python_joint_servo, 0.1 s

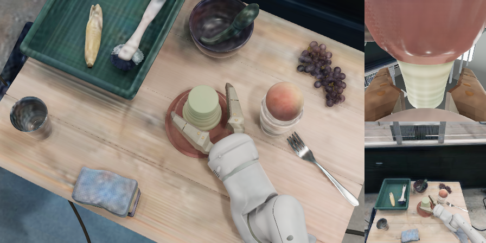R joints -50 92 80 86 41 20 50, 564 -4 114, 61 79 5, -79 61 0, 114. Camera 208 -121 1101, 29 13 -95, 41 -91 0
arm.servo_j([-0.873, 1.607, 1.395, 1.499, 0.716, 0.355, 0.876])
arm.gripper.move(0.114)

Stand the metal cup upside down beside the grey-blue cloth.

arm.servo_j([-0.883, 1.602, 1.392, 1.506, 0.717, 0.360, 0.879])
arm.gripper.move(0.116)
